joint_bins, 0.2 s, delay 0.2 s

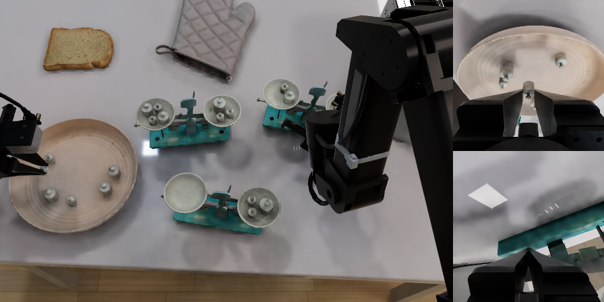R joints 15 150 43 68 23 39, 404 -203 32, 77 -18 -62, 44 85 30, 0. L joints 24 140 77 -44 34 123, 324 311 70, -3 -57 -82, 100 -3 -1, 14. Camera 3 4 711, 47 -3 -88, -4 -100 1

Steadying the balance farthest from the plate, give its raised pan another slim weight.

128 129 128 129 128 128 0 101 110 122 136 133 94 25
